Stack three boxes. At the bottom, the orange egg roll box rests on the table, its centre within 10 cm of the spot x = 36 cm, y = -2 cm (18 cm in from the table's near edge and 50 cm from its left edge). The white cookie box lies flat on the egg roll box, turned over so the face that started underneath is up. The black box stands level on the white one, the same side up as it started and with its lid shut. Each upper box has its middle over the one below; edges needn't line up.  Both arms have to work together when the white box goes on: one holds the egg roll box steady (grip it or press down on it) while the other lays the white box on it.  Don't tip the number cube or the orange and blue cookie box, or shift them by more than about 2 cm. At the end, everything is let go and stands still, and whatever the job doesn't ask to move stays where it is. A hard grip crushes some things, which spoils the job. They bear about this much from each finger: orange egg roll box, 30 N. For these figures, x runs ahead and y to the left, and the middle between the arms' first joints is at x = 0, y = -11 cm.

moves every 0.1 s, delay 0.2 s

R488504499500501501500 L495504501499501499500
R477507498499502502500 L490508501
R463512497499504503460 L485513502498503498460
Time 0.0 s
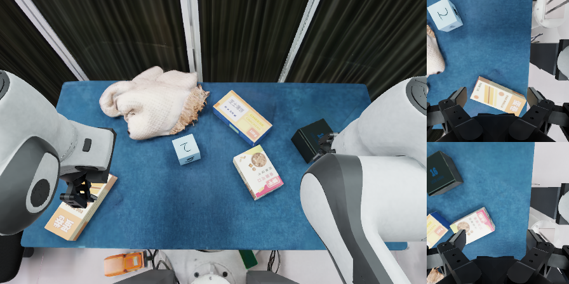C568 R557644284500600498500498400085e556556167 L434643286499600497496497400085e431556169

R453516496498505503460 L480518503497504498460
R449520496498506503460 L477522503496505498460
R449523496498506504462 L476526503496505499461
R450524496497506504477 L475527504495505499477
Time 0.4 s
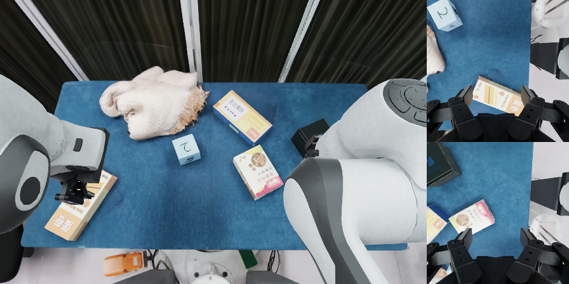C568 R544646283497600498497498400048e556556168 L430645286502600496494496400049e430555171

R452524496497506504487 L476527504495505499485
R451523497497506504500 L476527504495506499500
R451523497497506504500 L476526504495506500500
R451523496497506504500 L475525504495506500500
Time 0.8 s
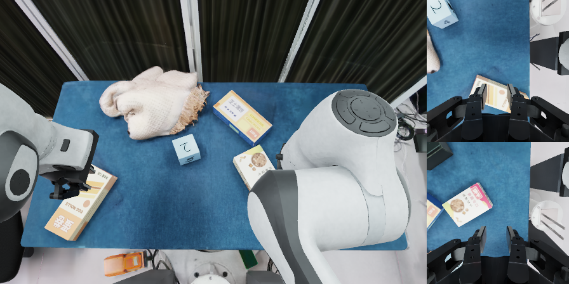C568 R530651282494600497492496400030e557555171 L424651287505600493490493401030e429554176

R451523496496506504500 L475525504496505500500
R451523496496506504500 L475524504496505499500
R451523496496506504500 L475523504495505499500
R450522497496506504500 L474523504495506499500
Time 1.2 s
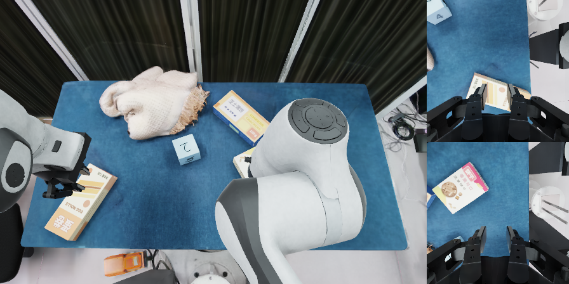C568 R518655281491599496488495401030e556553175 L419655287506599491487492401030e429552180

R449521498496506504500 L474523506495506500500
R448520498496506504500 L474522507495506500500
R447519499496506504500 L474522507495506500500
R446520499496506504500 L473522507495506500500
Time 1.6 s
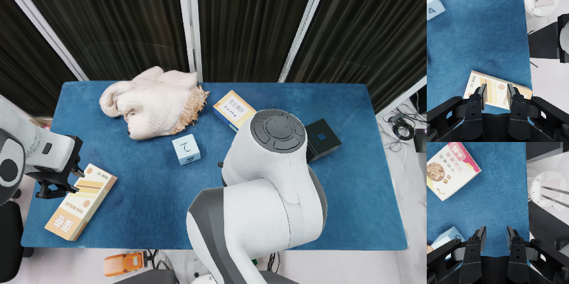C568 R502660279487599495483493402030e554551182 L413661287509599488483489402030e428550187

R446520499496506504500 L473523507495505500500
R446520498496506504500 L472523506495505500500
R446520498496506505500 L472523506494506499500
R447520498495506505500 L472523506494506499500
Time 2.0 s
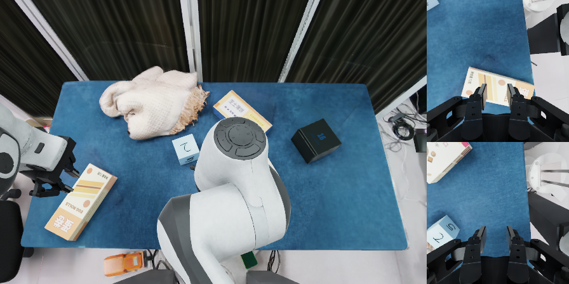C568 R488665279483598495479491403030e552550190 L407666288510598485479487403030e426549194

R447521498495506505500 L473523506495506499500
R446521498495507504500 L473523506495506499500
R446521498495507504500 L474523506495505499500
R445521497495506505500 L474523506495505499500
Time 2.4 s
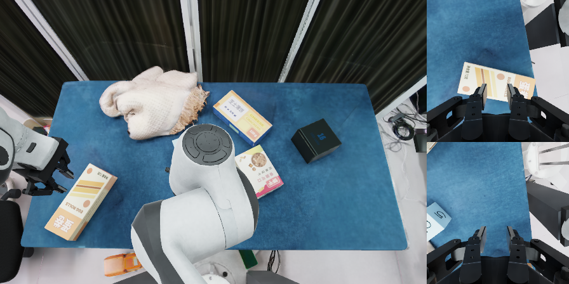C568 R476668278480598494475489404030e548549198 L401670289512598482475485404030e425549201

R445521497495506505500 L474523506495505499500
R445521497495506505500 L475524506495505498500
R445521497495507505500 L475524506495505498500
R445522497496506504500 L476524507495505497500
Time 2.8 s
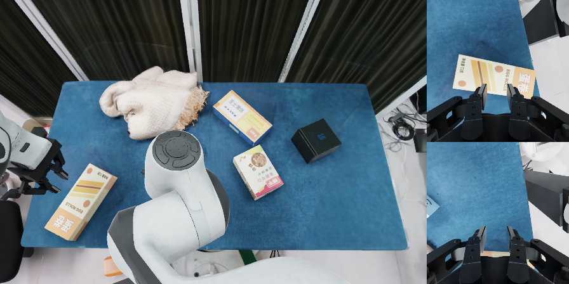C568 R460673277475597494470486406030e543550209 L394675289512597477471482406030e424549210

R446522497496506504500 L477524507495505497500
R447522498496505503500 L478524508496504497500
R447523498496505503500 L479525508496504496500
R447523499497505503500 L479525508496504496500
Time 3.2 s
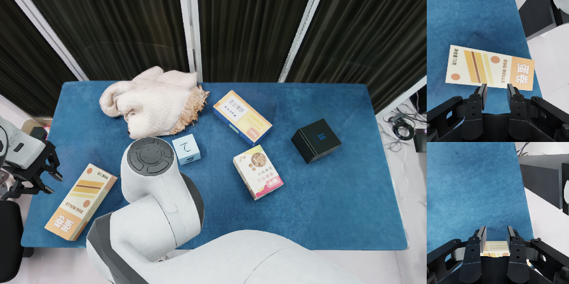C568 R447677276471595493466483408030e539552218 L388679290512596474467479408030e423550217

R447523499497505503500 L480525507496504496500
R447523499497505503500 L481526507496503496500
R448523499497505503500 L482526507496503496500
R449525500497505503500 L486529507497503496500
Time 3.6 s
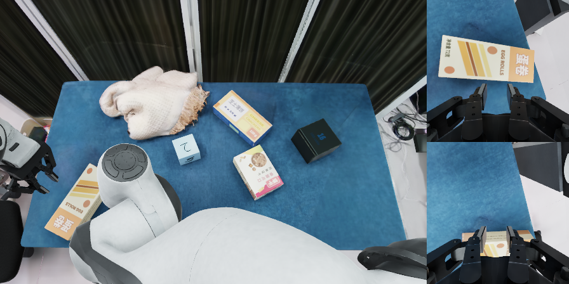C568 R433681274467594492462480410030e532556228 L383684291513595470463477410030e421552225

R451527501497505503500 L489531506497503496500
R455527502498505502500 L492530505497503496500
R467523503498504501500 L494525505498502497500
R478525503499503501500 L496522505498502497500
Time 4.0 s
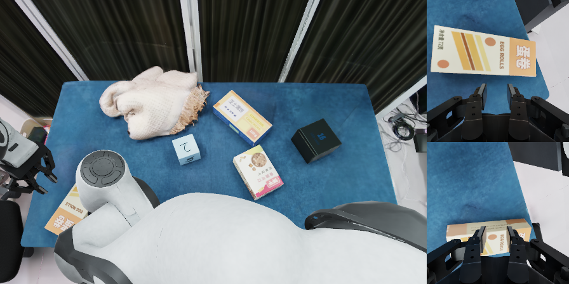C568 R419686273463593492459476412030e526562235 L380690291514593467459475412030e420554233

R487526504 L498520505499502497500
R492526504500502500500 L499519505499501497500
R494525503 L500518505499501497500
R494522502500502500500 L500517505499501497500
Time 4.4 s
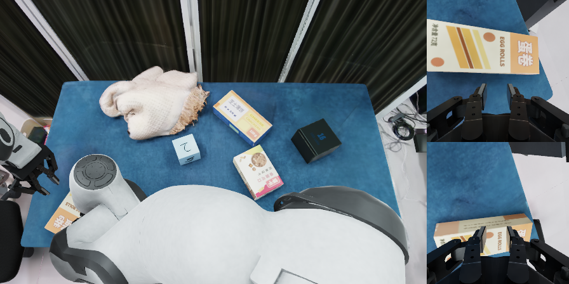C568 R415692274462592492457475413030e521567239 L379695291514593465458474413030e419557238

R493519501 L500516505499501497500
R493518501 L500515505
R494517501 L500515504
R494517502500502500500 L500515504
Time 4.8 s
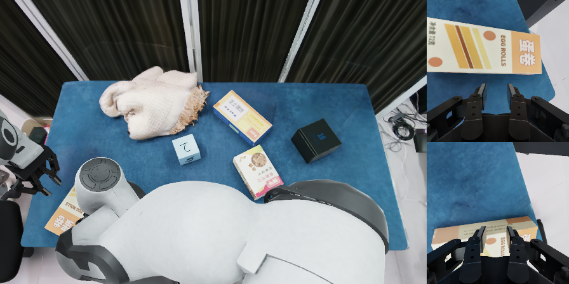C568 R414696274462592492457474414030e519569241 L379696291514592464457473414030e419558239

R494516502 L500514504
R495513502 L500513504
R495510502 L500511504
R495508502 L500510505
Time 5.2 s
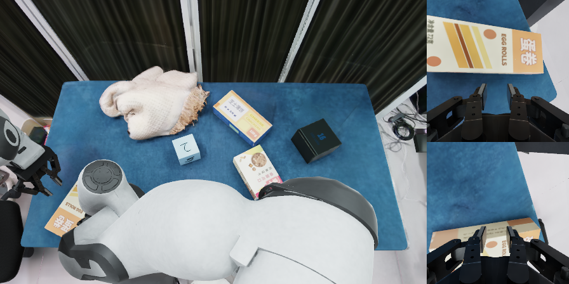C568 R414698274461592492456474414030e518570242 L378698291514592464457473414030e419558241

R495507501 L501510505
R495507501 L501509505
R496507501 L500509503
R497506501 L499507502
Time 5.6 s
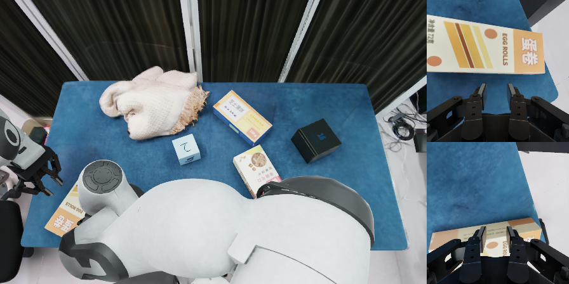C568 R414699274461592492455474414030e517571242 L379699292515592464456474414030e419559242

R498504501 L499504501
hold
L500498501
R501498500 L501497500
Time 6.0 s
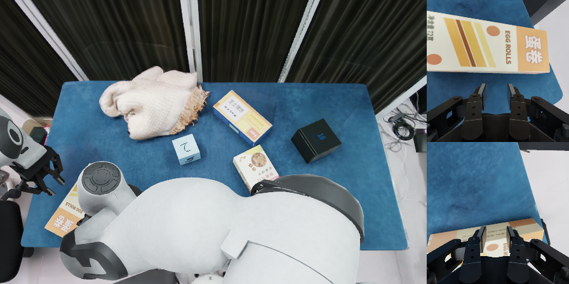C568 R413701274461592492455474415030e516572243 L378701292516592464456474414030e418560244

R501498499 L501497499
R502498499 L502497499
R502498499 L502497499
R502498499 L502497499
R502498499 L502497499
R502498499 L502497499
R502498499 L502497499
R502498499 L502497499
R502498499 L502498498
R502498499 L502498498
R502498499 L502499498
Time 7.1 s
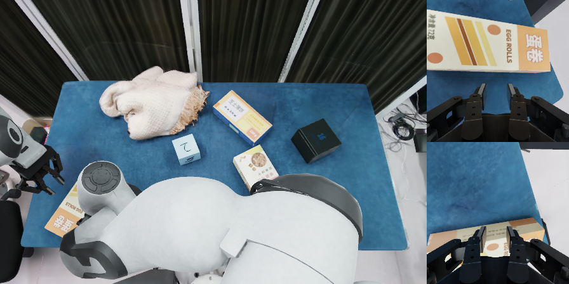C568 R412701274461592492455474415030e516572243 L378701293516592464456474414030e418560244

R502498499 L502499497
R502498499 L502500497
R502499499 L502500497
R502500498 L501500497
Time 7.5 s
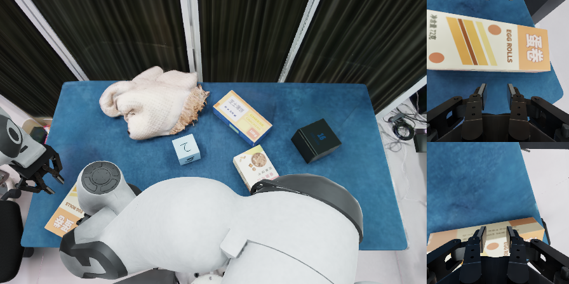C568 R412700274461592493455474414030e516572243 L378700293516592464456474414030e418560244

R502501498 L501500498
R502501498
hold
hold
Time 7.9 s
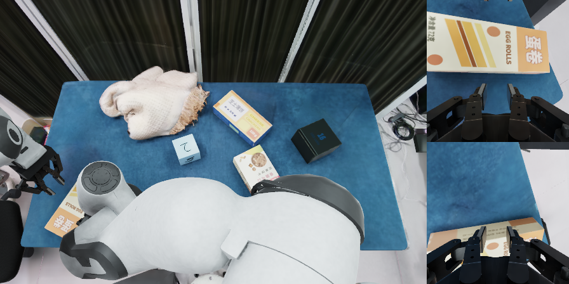C568 R413701274461592493455474414030e516572243 L379701292516592464456474414030e418560244

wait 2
R496514501 L497514500
R492529502 L495529501500501500500
R491530502 L495530501
R488537505 L496538501
R485540508 L498541501
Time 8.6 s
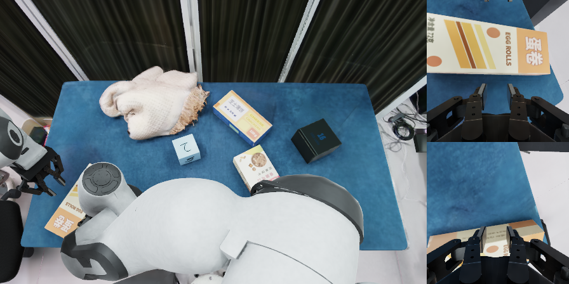C568 R414704273462592492455474415030e515574244 L379703291517592464456474414030e418561245

R478532513 L504534499
R471524517 L509526496
R465516520 L515517493
R462511521 L519512492
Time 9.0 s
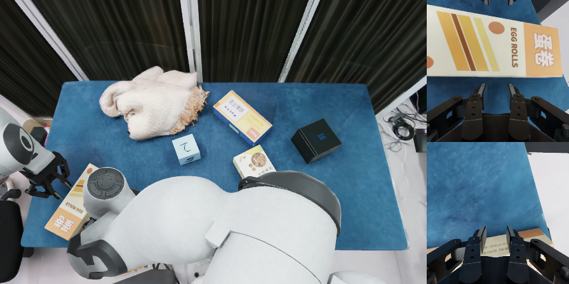C568 R411710274462592492455474415030e511578246 L382710290517591463455474414030e418563248

R470510516 L514508495
R478510513 L510504497
R481504510 L511497496
R483499509 L513492494
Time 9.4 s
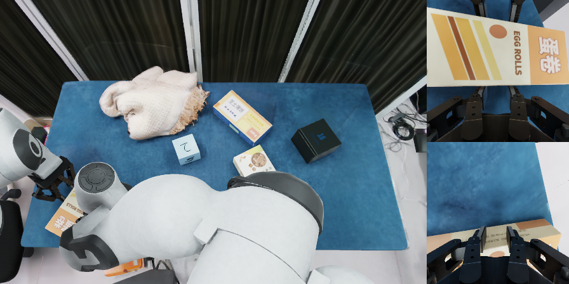C568 R407710276463593492454474415030e509580246 L383712289516592464455474415030e418563248

R483490508 L513484494
R483482509 L513477493
R483474509 L512472492
R483468509501500503500 L512470491497500501500
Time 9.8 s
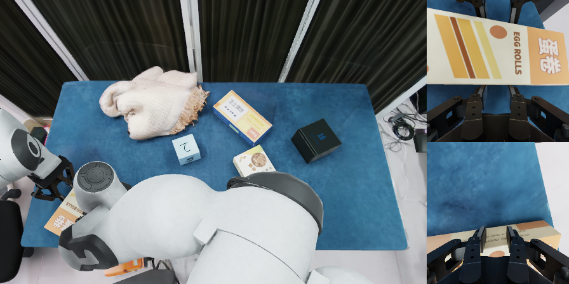C568 R407709276464593491454474415030e510579245 L384708290517593466455477414030e418561245

R484474508501500503500 L512478491496500501500
R484481508501500503500 L512488490496500501500
R485489507501500503500 L513497489496500501500
R485494507501500503500 L513502488495500501500
